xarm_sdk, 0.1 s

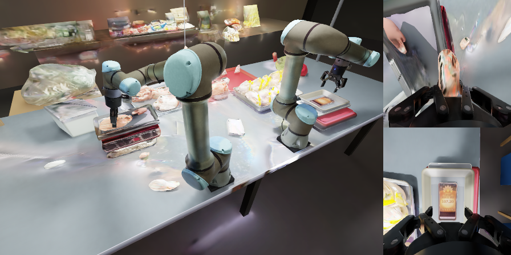R 132 -683 215, 0 1 -100, -100 5 0, 88. L 419 672 203, 5 19 -98, -97 23 0, 48. Camera -483 666 813, 70 -35 -63, -45 -89 0
right.set_servo_cartesian([132.3, -682.5, 215.2, 180.0, 0.4, -92.6])
right.set_gripper_position(850)
left.set_servo_cartesian([418.5, 672.2, 203.5, -179.9, 11.2, -103.4])
left.set_gripper_position(464)

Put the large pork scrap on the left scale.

right.set_servo_cartesian([132.3, -682.4, 215.3, 179.9, 0.5, -92.6])
left.set_servo_cartesian([508.8, 673.3, 200.7, -179.8, 11.5, -93.5])
left.set_gripper_position(76)
